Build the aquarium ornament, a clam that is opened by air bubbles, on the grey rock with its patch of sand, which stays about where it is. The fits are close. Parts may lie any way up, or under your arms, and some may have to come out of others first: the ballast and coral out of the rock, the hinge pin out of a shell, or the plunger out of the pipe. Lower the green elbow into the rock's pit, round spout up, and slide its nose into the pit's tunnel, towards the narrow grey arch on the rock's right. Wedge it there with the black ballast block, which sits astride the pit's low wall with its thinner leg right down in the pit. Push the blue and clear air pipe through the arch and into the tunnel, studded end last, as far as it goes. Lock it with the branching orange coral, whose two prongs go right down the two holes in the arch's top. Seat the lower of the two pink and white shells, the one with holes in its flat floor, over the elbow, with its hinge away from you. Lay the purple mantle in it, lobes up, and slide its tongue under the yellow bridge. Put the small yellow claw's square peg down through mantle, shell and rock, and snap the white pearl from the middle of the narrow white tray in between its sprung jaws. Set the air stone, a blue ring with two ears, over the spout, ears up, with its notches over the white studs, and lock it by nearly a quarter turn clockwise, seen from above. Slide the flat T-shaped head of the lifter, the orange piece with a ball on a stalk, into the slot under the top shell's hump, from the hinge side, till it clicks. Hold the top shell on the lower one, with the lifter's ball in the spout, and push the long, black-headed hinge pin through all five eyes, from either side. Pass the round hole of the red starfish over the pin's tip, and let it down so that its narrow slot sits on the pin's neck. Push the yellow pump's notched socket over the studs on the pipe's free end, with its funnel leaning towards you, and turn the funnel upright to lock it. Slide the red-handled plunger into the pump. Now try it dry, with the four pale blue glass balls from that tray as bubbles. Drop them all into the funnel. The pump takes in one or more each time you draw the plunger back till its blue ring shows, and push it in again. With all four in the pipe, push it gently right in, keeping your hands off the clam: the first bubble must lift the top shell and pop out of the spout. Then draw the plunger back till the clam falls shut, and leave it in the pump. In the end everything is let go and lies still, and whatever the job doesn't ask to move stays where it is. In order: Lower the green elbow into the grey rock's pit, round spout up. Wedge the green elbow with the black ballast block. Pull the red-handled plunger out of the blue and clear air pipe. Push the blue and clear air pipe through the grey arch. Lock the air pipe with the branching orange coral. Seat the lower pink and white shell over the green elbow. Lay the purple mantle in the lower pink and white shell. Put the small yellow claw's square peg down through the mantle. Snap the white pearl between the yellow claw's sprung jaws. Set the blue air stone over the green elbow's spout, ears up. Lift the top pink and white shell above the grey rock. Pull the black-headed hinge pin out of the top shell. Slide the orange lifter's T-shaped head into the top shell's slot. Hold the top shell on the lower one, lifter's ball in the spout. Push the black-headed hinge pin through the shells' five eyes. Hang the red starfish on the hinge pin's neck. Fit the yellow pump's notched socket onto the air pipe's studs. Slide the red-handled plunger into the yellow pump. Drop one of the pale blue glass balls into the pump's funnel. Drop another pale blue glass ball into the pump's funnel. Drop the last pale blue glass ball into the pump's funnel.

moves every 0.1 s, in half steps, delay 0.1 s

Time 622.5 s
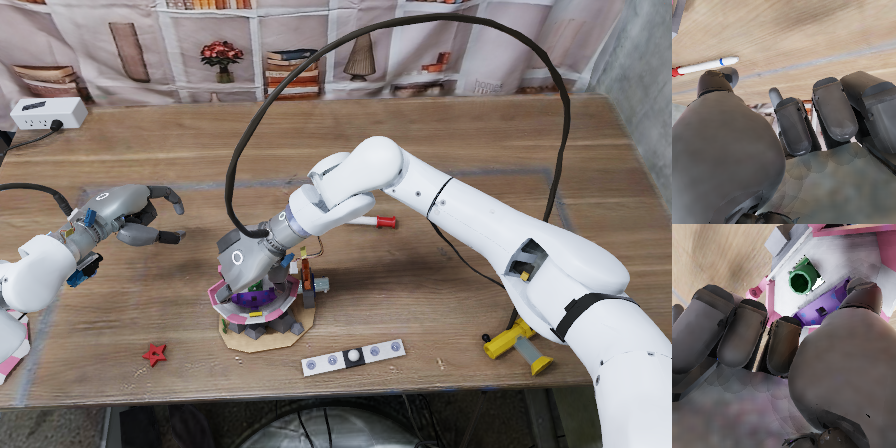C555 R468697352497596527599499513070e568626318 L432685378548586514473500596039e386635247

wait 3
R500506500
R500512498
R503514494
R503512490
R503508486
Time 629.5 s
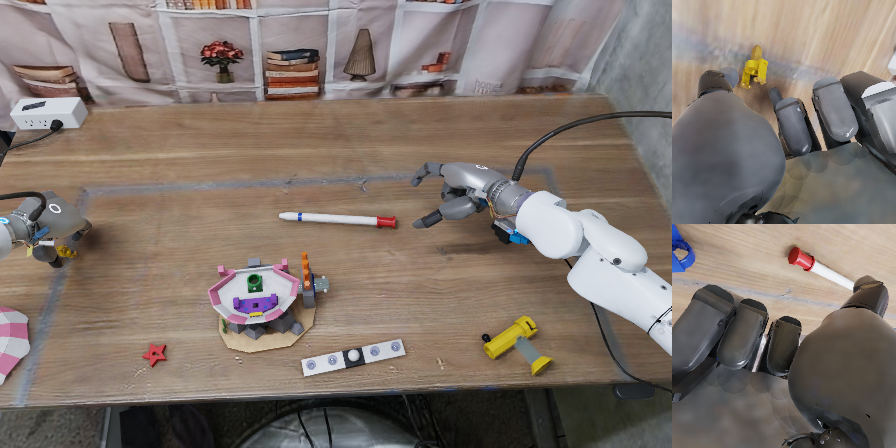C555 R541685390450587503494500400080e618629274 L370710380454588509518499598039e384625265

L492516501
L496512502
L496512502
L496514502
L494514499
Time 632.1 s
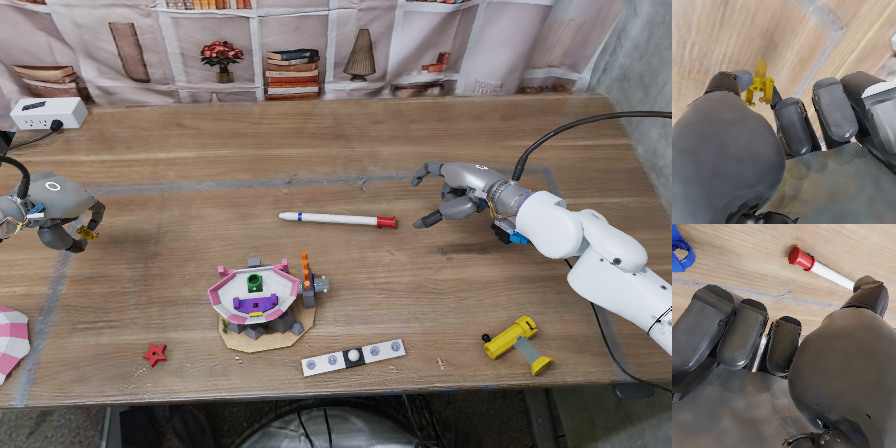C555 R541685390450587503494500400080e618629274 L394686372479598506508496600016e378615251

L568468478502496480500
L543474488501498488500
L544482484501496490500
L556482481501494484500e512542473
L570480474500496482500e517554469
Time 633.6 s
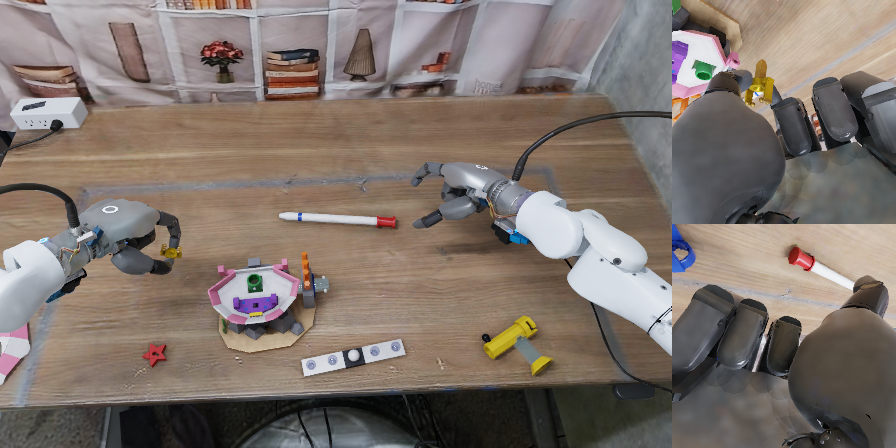C555 R541685390450587503494500400080e618629274 L438678357521598506493496600016e385634233

L560516479501494484500
L575524470498496480500
L554516479499498486500
L550520482499496486500
L558526481499496484500
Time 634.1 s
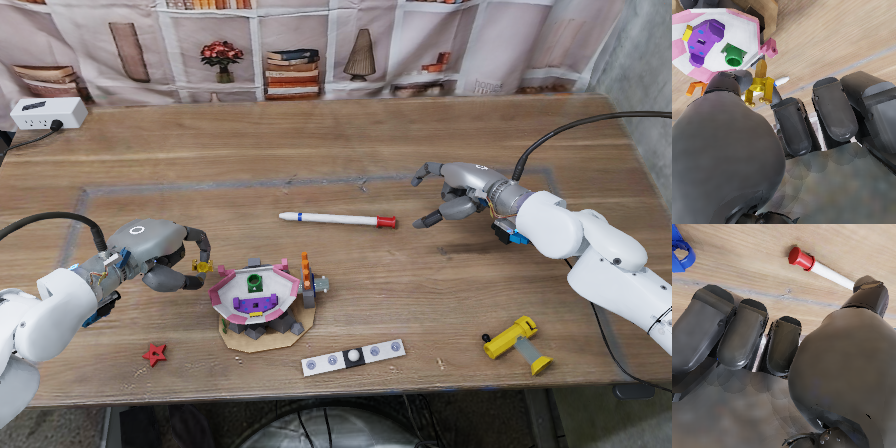C555 R541685390450587503494500400080e618629274 L449681354532594507488496599016e389640229

L566534474500496482500
L548526480499498488500
L538526483499498490500
L531524491501498492500
L529528486499498492500
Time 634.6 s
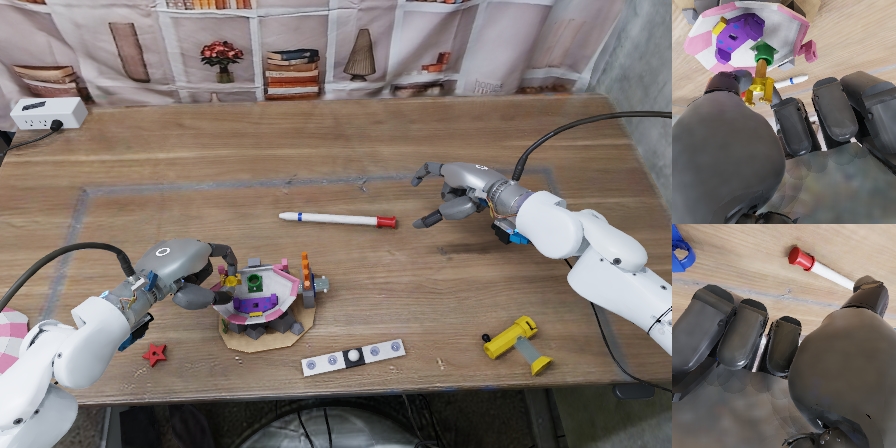C555 R541685390450587503494500400080e618629274 L460687350542590509485497599016e395646225

L523522490499498494500
L517518491
L512514495498498496500
L512514495
L510514495500500496500
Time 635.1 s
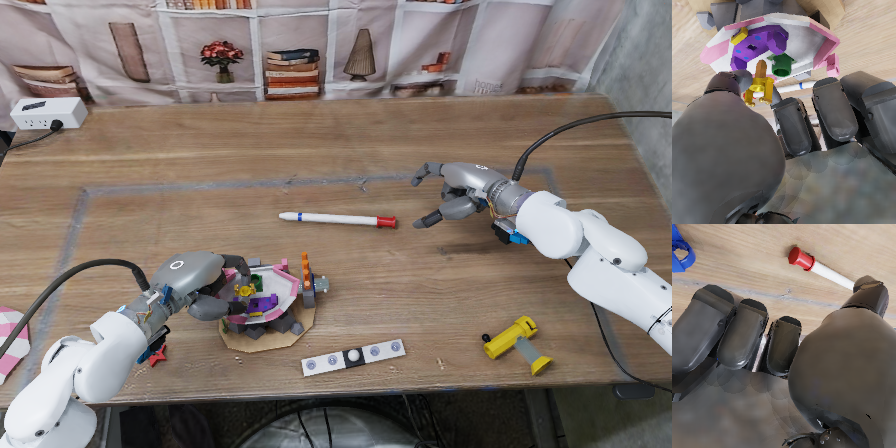C555 R541685390450587503494500400080e618629274 L465692348546588509484498599016e398648224

L512512495500500496500
L510512495
L508508497
L502504498
hold
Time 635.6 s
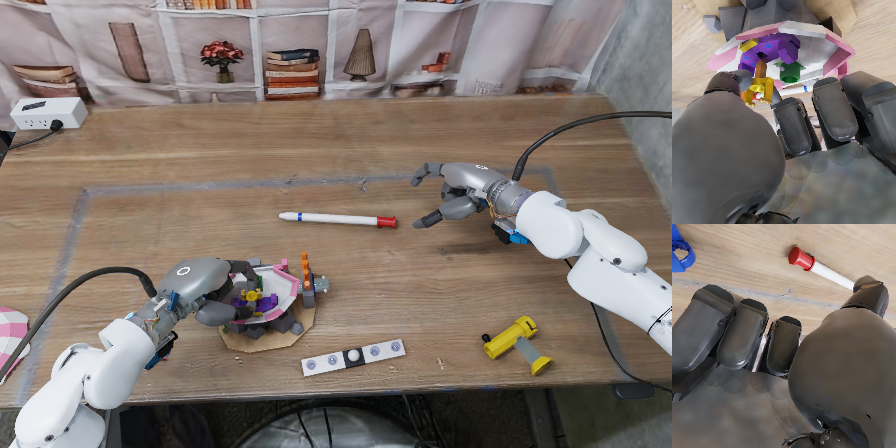C555 R541685390450587503494500400080e618629274 L468694347548587509484499599016e399649223

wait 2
L502504500500498498500
L502508502500496500500
L502510500
L504504498
hold
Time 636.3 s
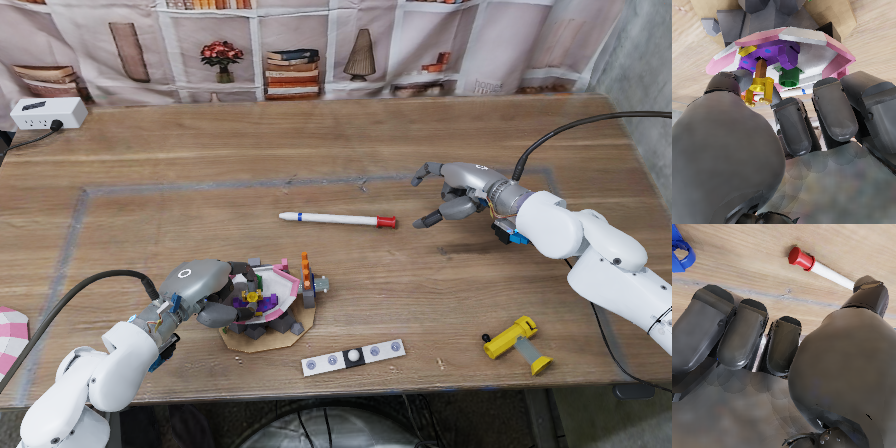C555 R541685390450587503494500400080e618629274 L468695347548587510482499598016e400650223

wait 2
L500502500
L500504500
L500510500
L502512500
L502514500
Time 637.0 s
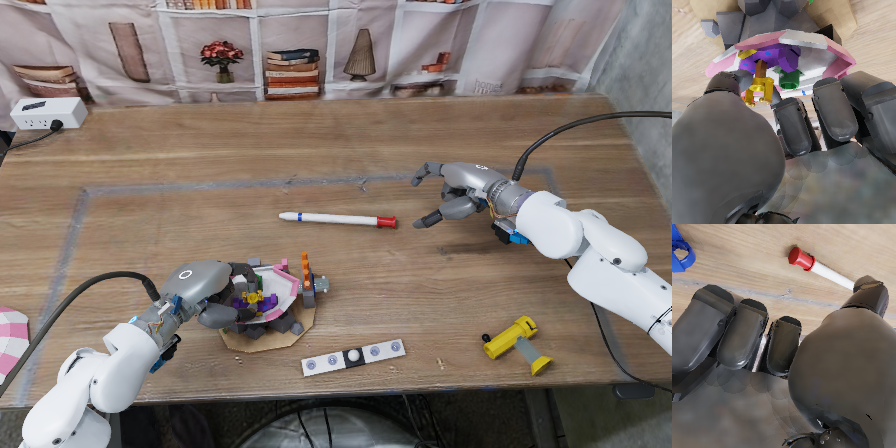C555 R541685390450587503494500400080e618629274 L468696348548587510482499598016e400650223

L502514500
L500510500
L500504498
hold
hold
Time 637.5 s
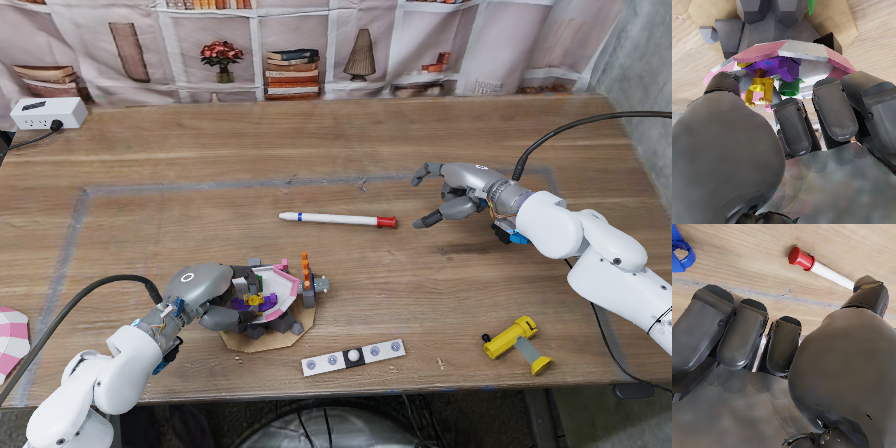C555 R541685390450587503494500400080e618629274 L468698348548587510482499598016e401650223

hold
hold
L500500500500500498515
L500500500500500498515
L498500502500500500509
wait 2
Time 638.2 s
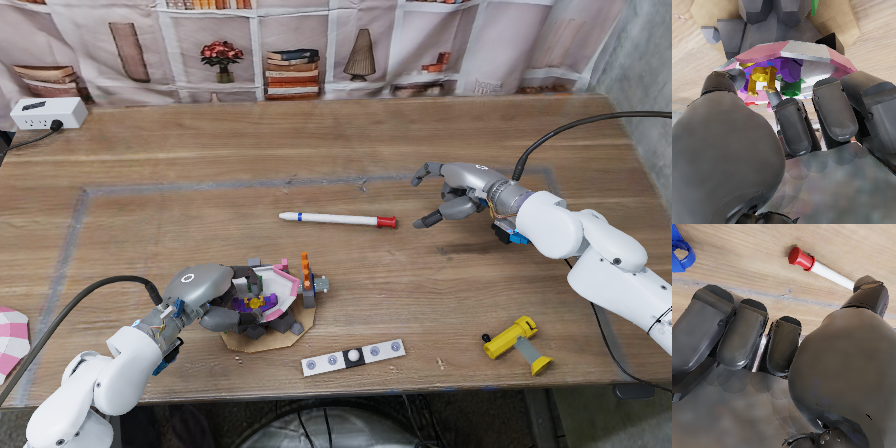C555 R541685390450587503494500400080e618629274 L468698347548587510482499598026e400650223

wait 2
L492488499
L484474497
L491452493500502500500
L501438490500504500500
L532430483502510500500
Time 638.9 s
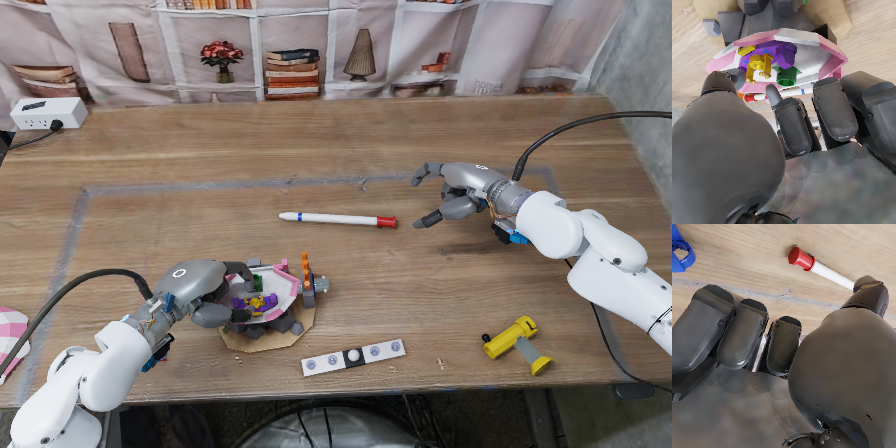C555 R541685390450587503494500400080e618629274 L466693347548587509483500598026e399649222

L556430475502514500500
L573454472500518498500
L577476472500518498500
L575492470500516498500
L573508472500516498506
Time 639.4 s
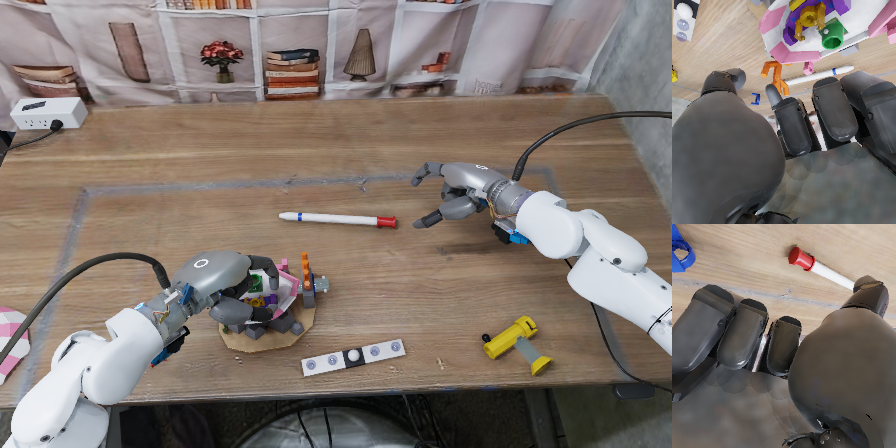C555 R541685390450587503494500400080e618629274 L481682340549587503496499600026e398649225

L571526472500516498506
L571536472498516500500
L546522482498510500500
L540530483500508498500
L542546483500510498500
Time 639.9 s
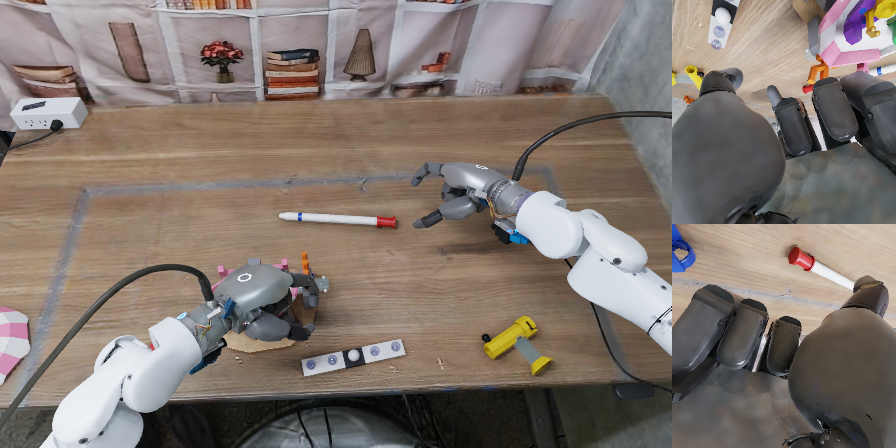C555 R541685390450587503494500400080e618629274 L493687336549587498505499600031e401652228

L550556476496512498500
L535538485498508500500
L527532488
L523532492500504498500
L523534490
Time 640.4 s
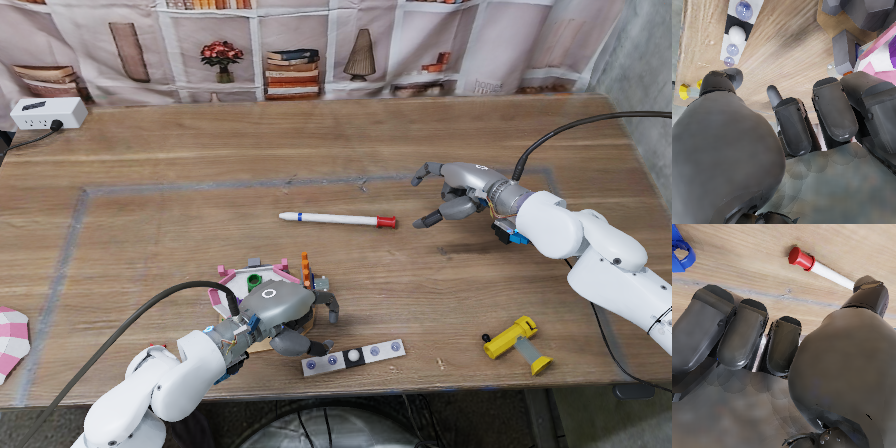C555 R541685390450587503494500400080e618629274 L501698333549587495512499599031e404655230

L517528491500504500500
L517520491
L512516495
L512514495498504498500
L510514495
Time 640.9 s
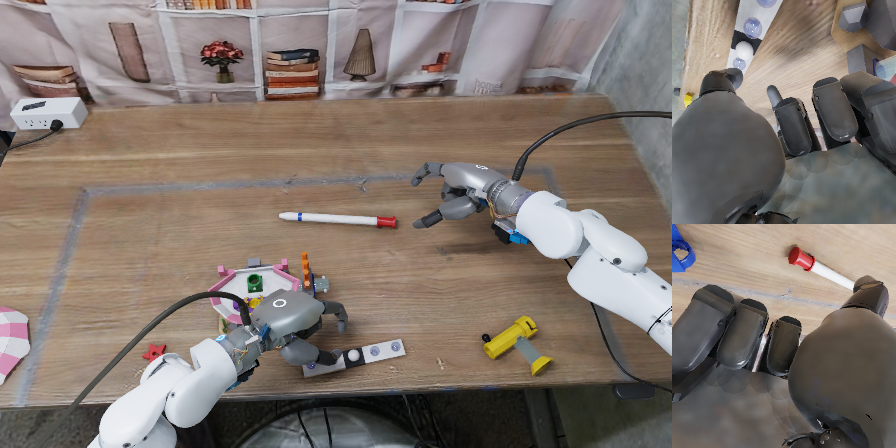C555 R541685390450587503494500400080e618629274 L504703332549587494514500599031e406656231

L510514497
L512514495
L510508495
L506502495
L504500496
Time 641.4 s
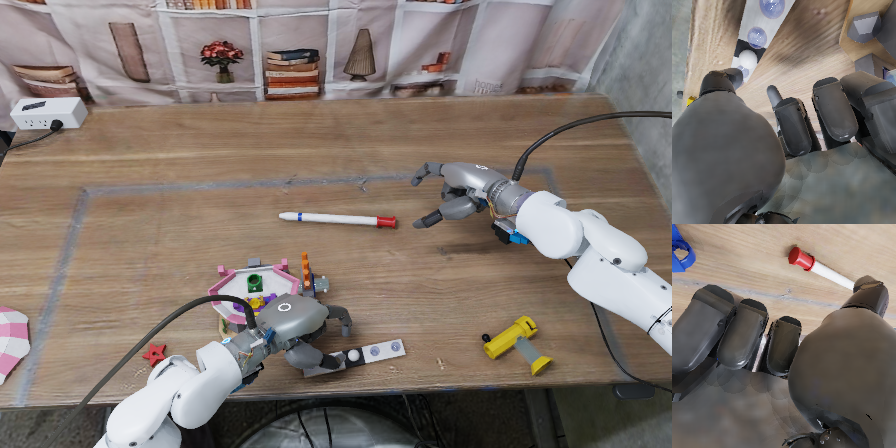C555 R541685390450587503494500400080e618629274 L505706331549587493515500599031e407657232

L504500498
L504500496
L504500496
L502498498
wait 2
L508512497502502500500
L515522493
L515526493
L510522495
L508518499
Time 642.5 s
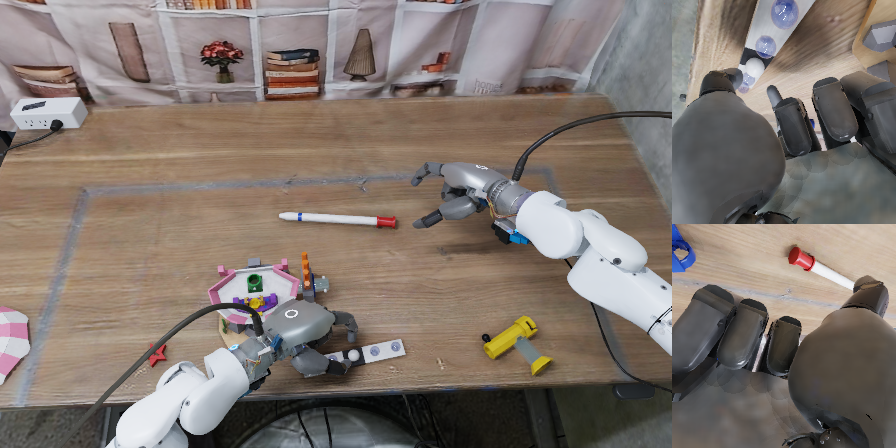C555 R541685390450587503494500400080e618629274 L508709330550587493516499599031e408658232

L508516499
L506512501
L504512500
L504514500
L506514501
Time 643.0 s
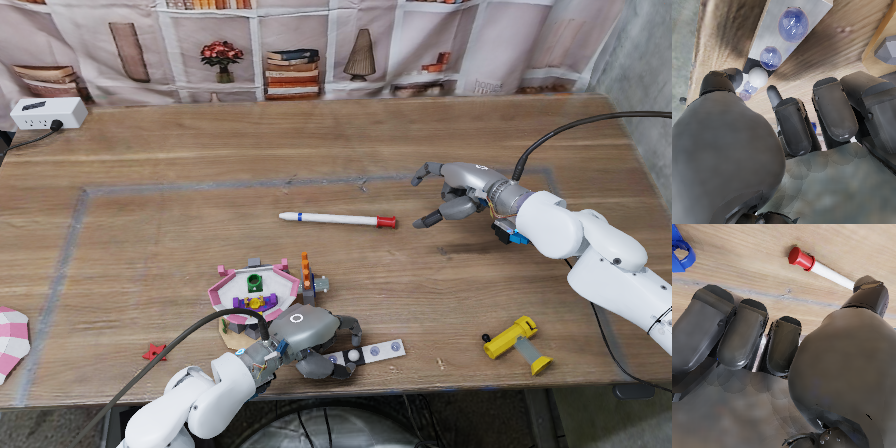C555 R541685390450587503494500400080e618629274 L510712330550587493516499599031e410659232

L506510501
L502506500500500502477
L500502502500500502477
L498500502500500500492
hold
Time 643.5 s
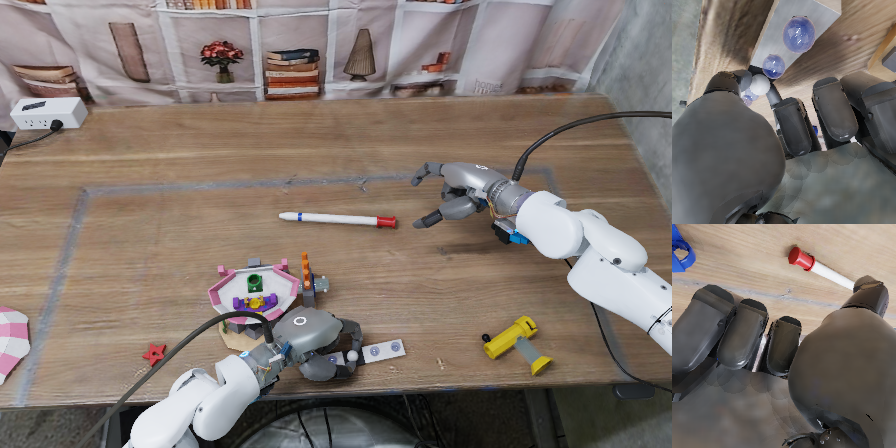C555 R541685390450587503494500400080e618629274 L511714329549587493516499599016e411659232

hold
hold
L498502502500500502505
hold
hold
hold
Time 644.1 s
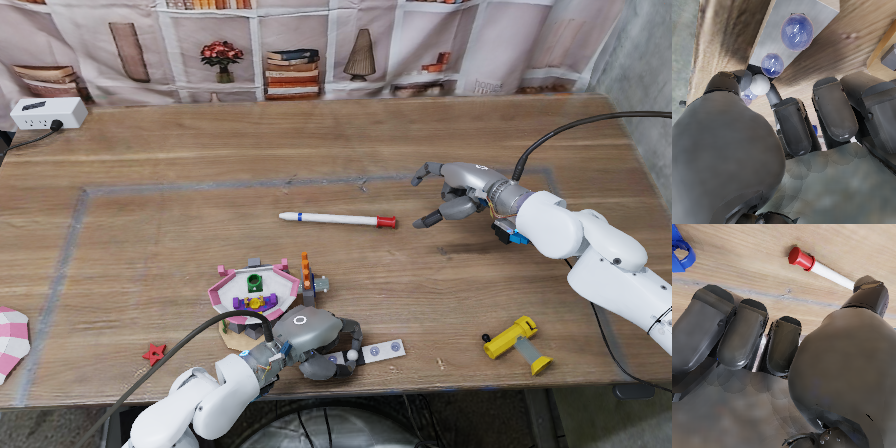C555 R541685390450587503494500400080e618629274 L511714330549587493516499599016e410659232

hold
L494470501500498500500
L488440505
L473410516502494498500
L456402522502490498500
L437404529502486500500
L425408532502486500500
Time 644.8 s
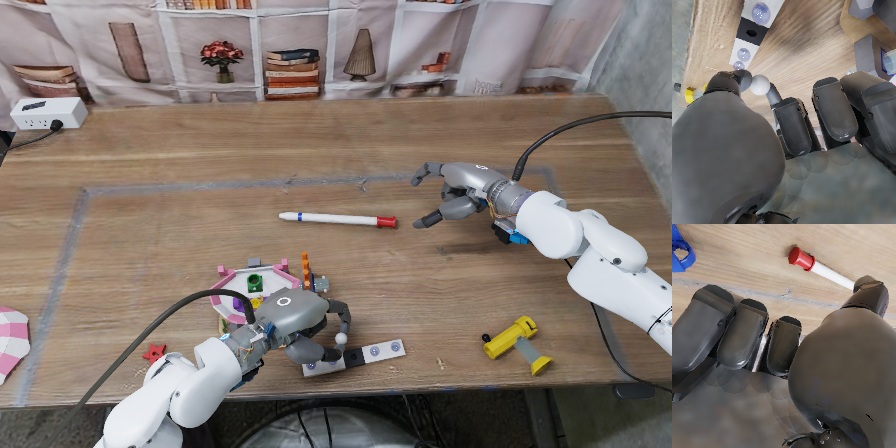C555 R541685390450587503494500400080e618629274 L504698332550587494511500599016e406656230

L427432532504486500500
L431454532504486500500
L434468526502486500500
L454478518502492500500
L454496520502492500500
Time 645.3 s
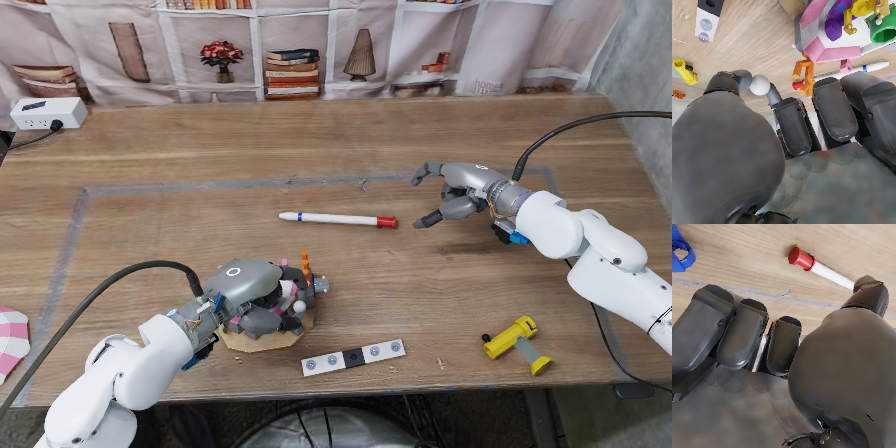C555 R541685390450587503494500400080e618629274 L488684339550587501500499600016e400651227

L444506523500488500500
L431514528500486502500
L454508520500490502500
L467516513500494500500
L471522512500494500500
